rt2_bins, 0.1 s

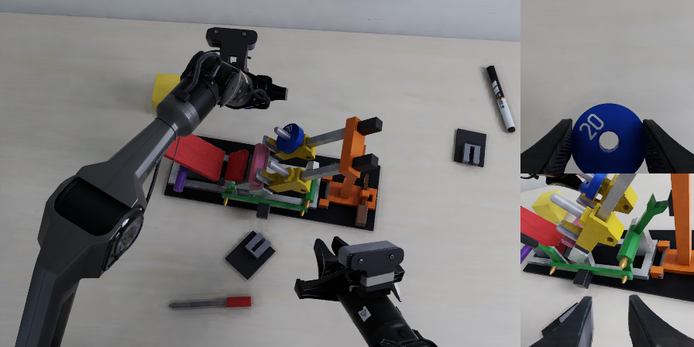R 252 -92 132, 77 43 -46, 31 -90 -32, 24. L 534 63 87, 45 -15 -88, -9 -99 13, 50. Camera -1 -14 951, 40 4 -91, 10 -99 0

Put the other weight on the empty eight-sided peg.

0 128 128 128 128 128 128 192 118 129 137 121 133 138 235
